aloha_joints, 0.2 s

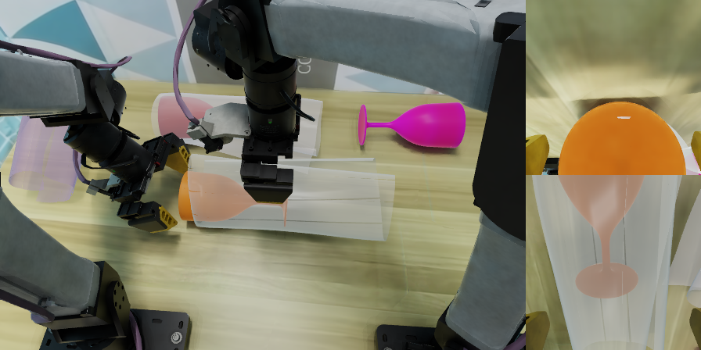R joints 48 105 88 -74 0 -41, 223 18 133, -1 -1 -100, 100 -2 -1, 93. L joints 9 90 44 -52 30 -75, 216 180 45, -3 -51 -86, 100 -7 0, 94. Camera -84 -5 568, 55 7 -83, 7 -100 -4
[0.159, 1.569, 0.770, -0.900, 0.522, -1.314, 0.99, 0.839, 1.824, 1.531, -1.293, 0.000, -0.708, 0.99]

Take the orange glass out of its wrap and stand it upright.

[0.129, 1.554, 0.756, -0.878, 0.527, -1.359, 1.00, 0.839, 1.824, 1.531, -1.293, 0.000, -0.708, 1.00]
